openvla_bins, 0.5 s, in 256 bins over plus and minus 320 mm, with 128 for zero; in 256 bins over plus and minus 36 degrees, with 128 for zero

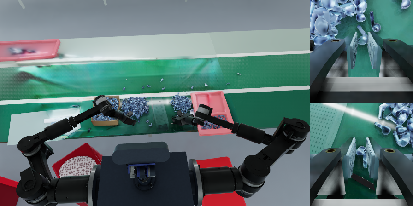R 141 98 1287, -24 -1 97, 90 -36 22, 15. L -145 125 1274, 27 23 93, 78 52 -36, 15. Camera 1152, -1 -56 -83

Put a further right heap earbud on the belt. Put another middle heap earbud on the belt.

114 93 128 135 125 131 32 124 92 118 138 114 106 33
